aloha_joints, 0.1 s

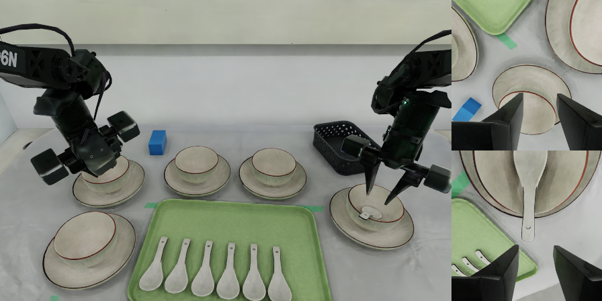R joints 4 115 85 -72 -10 43, 323 -264 141, -20 17 -96, -64 -77 0, 32. L joints -6 101 71 -45 -1 132, 374 288 159, 26 -2 -97, -64 74 -19, 30. Camera -104 24 552, 81 1 -59, 2 -100 0
[-0.100, 1.756, 1.233, -0.790, -0.015, 2.311, 0.37, 0.064, 2.009, 1.489, -1.249, -0.178, 0.758, 0.39]

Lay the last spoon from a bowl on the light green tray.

[-0.100, 1.756, 1.233, -0.790, -0.015, 2.311, 0.38, 0.078, 2.026, 1.435, -1.171, -0.186, 0.786, 0.39]
